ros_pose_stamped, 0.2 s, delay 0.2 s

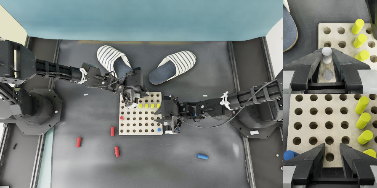R -21 -54 29, 0 71 -70, 100 1 0, 21. L 80 -5 42, 0 -75 -66, -100 -2 2, 11. Camera -156 2 783, 30 2 -95, 2 -100 -1
right_pose: {position: {x: -0.0213, y: -0.0535, z: 0.0291}, orientation: {x: -0.650, y: -0.654, z: -0.273, w: 0.274}}
right_gripper: {position: 0.0211}
left_pose: {position: {x: 0.0797, y: -0.0049, z: 0.0423}, orientation: {x: 0.655, y: -0.634, z: 0.287, w: 0.295}}
left_gripper: {position: 0.0115}

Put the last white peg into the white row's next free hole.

right_pose: {position: {x: -0.0251, y: -0.0564, z: 0.0245}, orientation: {x: -0.651, y: -0.658, z: -0.265, w: 0.270}}
right_gripper: {position: 0.0216}
left_pose: {position: {x: 0.0785, y: -0.0028, z: 0.0350}, orientation: {x: 0.656, y: -0.636, z: 0.283, w: 0.290}}
left_gripper: {position: 0.0000}
